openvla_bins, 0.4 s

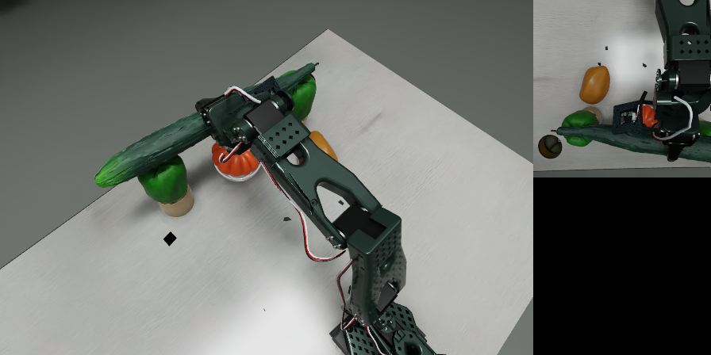R -78 -74 470, -45 -7 89, 45 84 30, 34. Camera 553, 2 -45 -89

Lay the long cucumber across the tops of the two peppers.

128 132 137 128 129 127 68
